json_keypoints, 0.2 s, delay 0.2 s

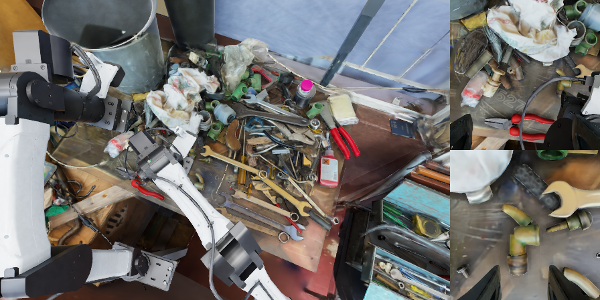R 344 201 79, 46 -1 -89, -15 -99 -7, 39. L 346 324 308, 46 1 -89, 0 -100 -1, 79. Camera 154 0 753, 36 11 -93, 28 -96 -1
{"right": {"points": [288.3, 202.3, 185.6, 348.4, 230.7, 81.4, 339.5, 172.2, 77.2]}, "left": {"points": [291.1, 323.3, 414.4, 346.6, 274.6, 307.5, 346.3, 373.9, 308.2]}}

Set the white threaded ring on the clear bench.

{"right": {"points": [287.9, 198.3, 187.7, 346.6, 224.6, 82.0, 337.6, 165.4, 79.3]}, "left": {"points": [291.0, 323.0, 414.4, 346.4, 274.8, 307.5, 346.1, 373.4, 308.3]}}
